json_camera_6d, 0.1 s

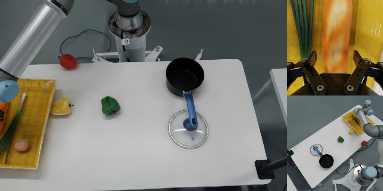R -632 98 1012, -1 45 89, -100 -4 1, 77. Camera 1009, 0 -45 -89
{"arm": {"position": [-0.632, 0.098, 1.012], "rotation": [-0.040, 0.893, -0.448, -0.999, -0.038, 0.012], "gripper": 0.077}}

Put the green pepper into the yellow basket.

{"arm": {"position": [-0.610, 0.065, 0.954], "rotation": [-0.022, 0.894, -0.448, -1.000, -0.022, 0.005], "gripper": 0.087}}
